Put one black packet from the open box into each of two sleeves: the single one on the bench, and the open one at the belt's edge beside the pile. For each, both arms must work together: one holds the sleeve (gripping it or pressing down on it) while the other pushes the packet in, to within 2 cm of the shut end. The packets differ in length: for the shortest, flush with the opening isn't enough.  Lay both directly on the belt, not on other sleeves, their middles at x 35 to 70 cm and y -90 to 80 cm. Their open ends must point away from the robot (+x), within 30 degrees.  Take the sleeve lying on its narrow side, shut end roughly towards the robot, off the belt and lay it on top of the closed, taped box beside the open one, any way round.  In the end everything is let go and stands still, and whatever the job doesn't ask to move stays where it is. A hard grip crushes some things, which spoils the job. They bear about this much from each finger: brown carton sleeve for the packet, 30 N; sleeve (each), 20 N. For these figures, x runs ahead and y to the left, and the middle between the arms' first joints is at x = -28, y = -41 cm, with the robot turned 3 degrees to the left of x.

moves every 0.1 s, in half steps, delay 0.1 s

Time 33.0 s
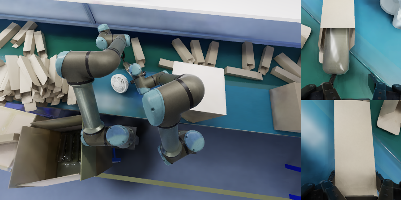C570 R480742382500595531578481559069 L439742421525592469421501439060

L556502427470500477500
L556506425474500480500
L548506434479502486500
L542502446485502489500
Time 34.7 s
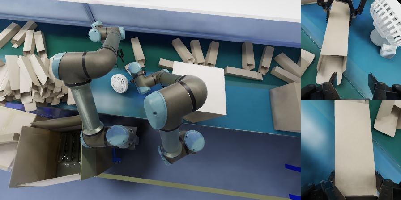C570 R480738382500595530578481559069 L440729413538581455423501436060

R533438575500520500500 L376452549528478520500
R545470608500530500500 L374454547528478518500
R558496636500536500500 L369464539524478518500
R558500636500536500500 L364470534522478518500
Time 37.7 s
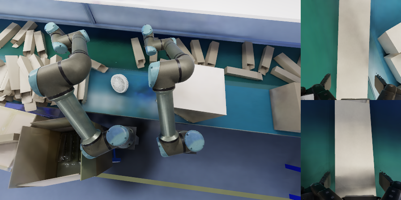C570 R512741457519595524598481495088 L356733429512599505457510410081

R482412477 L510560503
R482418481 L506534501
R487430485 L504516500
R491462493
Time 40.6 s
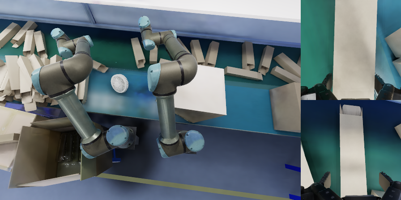C570 R508724452520595524598481495088 L357742430513599505457510410077

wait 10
L500500500500500500492
L500500500500500500492
L500500500500500500493
hold
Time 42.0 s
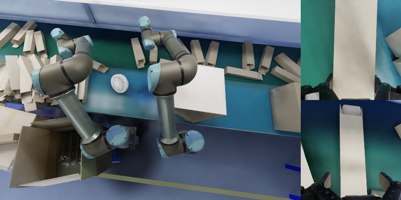C570 R508724452520595524598481495088 L358742430513599505457510410069

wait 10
R515492485501488506500 L505476508
R529484469501476510500 L509452515
R550474448503460516500 L518432525500504500500
R557470439504454518500 L524430526500508500500
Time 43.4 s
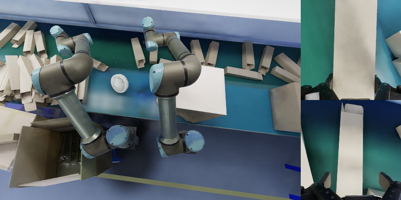C570 R511722449513596526599485504088 L359737431513599505457510410069

R563468434504450520500 L545446530502526500500
R559468439502452520500 L561464531504540500500
R548474450501462516500 L581482535506556497500
R539480459501470514500 L590486538506562497500
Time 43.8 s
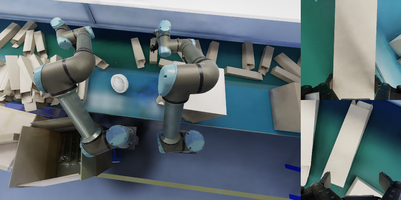C570 R522717437493596528594497534088 L367728436514599504441511420069

R520490478501484506500 L595490536506568497500
R511496491500492502500 L597492530504568498500
L594494518504568498500
L591494512504568498500
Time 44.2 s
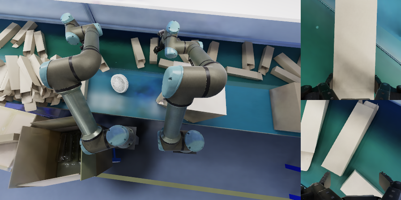C570 R525714433487595528590500543088 L384727442516599500414514451069

L586496501502568498500
L586498495500568500500
L583498487500568500500
L583500485500568500500
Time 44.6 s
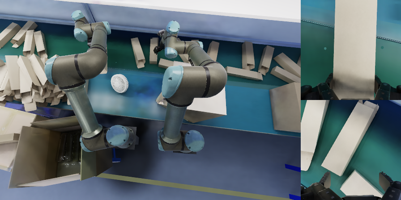C570 R525714433487595528590500543088 L399726443516599495402515487069

L583500483500568500500
L583500485500570500500
L583500481500570500500
L580500479500568500500
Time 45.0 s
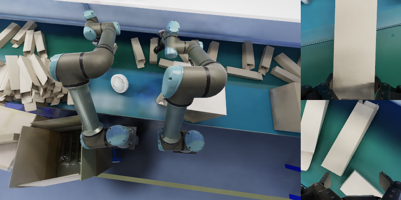C570 R525714433487595528590500543088 L414726440512599489406515530069

L578500469500568500500
L573500466500568500500
L570502454500568500500
L568502448500568500500
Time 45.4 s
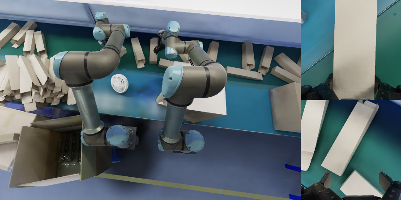C570 R525715433487595528590500543088 L430726434506599484432516571069

L565502436500568500500
L562502430500568500500
L560504425500568500500
L560504423500568500500
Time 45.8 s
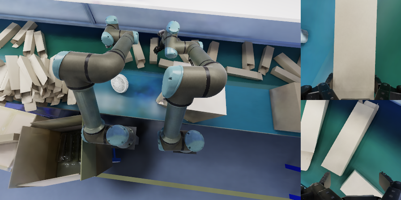C570 R525715433487595528590500543088 L442727422498598483468516594069

L560504423500568500500
L560502423502568498500
L556510427500566498500
L552516429500562500500
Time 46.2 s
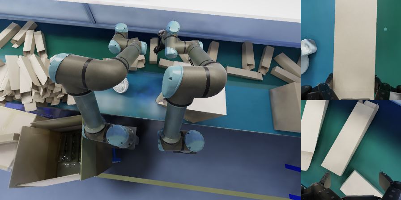C570 R525715433487595528590500543088 L453728408492599485511516598069

L538542449500546500500
L525562464502532500500
L511568483500516500500
L505562490500508500500
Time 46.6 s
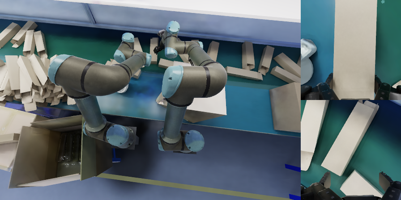C570 R525715433487595528590500543088 L459735399488599489538515591069

L500536498
L500518498
hold
hold
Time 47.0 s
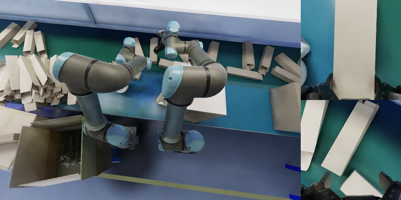C570 R525715433487595528590500543088 L460741399488599489540515591069

hold
L500502500498500500509
L500502500498500500509
L502476502498500500509
L506446505
L509408511
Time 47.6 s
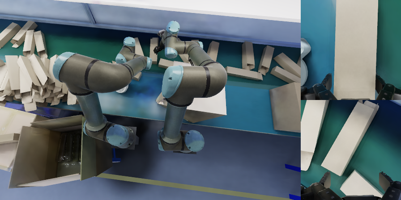C570 R525715433487595528590500543088 L460739399488599488540516590078

L509392513
L469386511502490500500
L430394506504478498500
R475502490500494502500 L388416500504468496500
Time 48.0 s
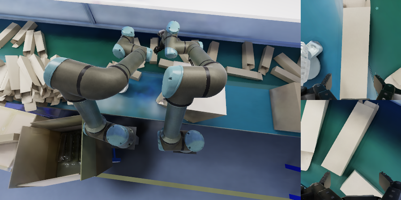C570 R525715433487595528590500543088 L457721400488599488536516592078

R450502482500488502500 L375432499504466496500
R415500467500478502500 L365444498504464496500
R400496462500472502500 L365442498506464495500
R379496452498466504500 L365444492503464494500
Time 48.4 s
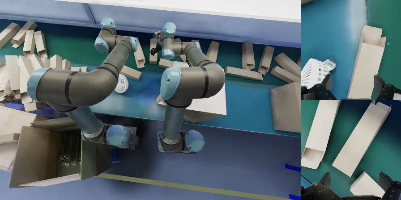C570 R516715430483595526586501551088 L434709400494599488516513598078

R369496449498464504500 L366444487504462496500
R363498446498462504500 L369448469502456496500
R365500443498462504500 L373452453502452496500
R374512435497460506500 L387458423499448494500
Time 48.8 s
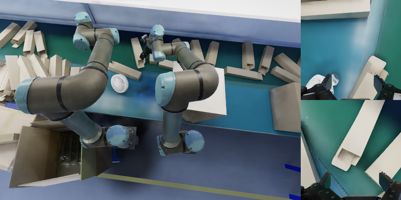C570 R492715420475595520572504569088 L410700396500599489491511599078

R381522424495458508500 L398464406499446494500
R407534420493460509500 L418476385497444494500
R425538422491464509500 L427480376495444494500
R450536436491472507500 L438486369495444494500
